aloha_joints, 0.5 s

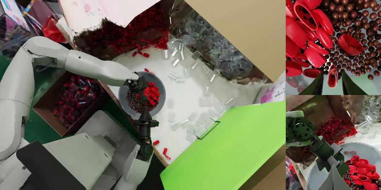R joints 26 -14 11 127 -30 -25 15, 419 -42 208, 74 65 -15, 54 -72 -44, 0. L joints 57 42 -90 -100 -11 36 59, 495 68 52, 8 -12 -99, -91 39 -12, 30. Camera 385 -68 1225, 7 8 -99, 68 -74 -1
[0.999, 0.726, -1.576, -1.751, -0.195, 0.621, 1.027, 0.33, 0.458, -0.237, 0.200, 2.211, -0.519, -0.442, 0.265, 0.00]

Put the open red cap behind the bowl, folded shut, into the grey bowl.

[1.018, 0.753, -1.490, -1.813, -0.109, 0.697, 1.052, 0.14, 0.458, -0.237, 0.200, 2.211, -0.519, -0.442, 0.265, 0.00]
